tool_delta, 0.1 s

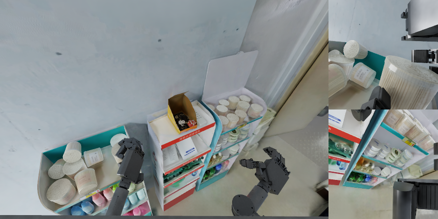R 457 669 365, -16 67 72, -98 -5 -17, 124, tips -60 -28 152, -103 -169 146, -78 -190 142, -6 -90 64. L -201 611 364, -77 52 38, 6 -54 84, 65, tips -57 79 131, -87 179 129, -41 158 128, -11 105 32. Base. Camera 778, 0 66 75, 100 0 0

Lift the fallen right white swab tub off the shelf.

R500500500i500500500m500500500 L498499501500500500498t500500500m500499500r500500500 B500500500
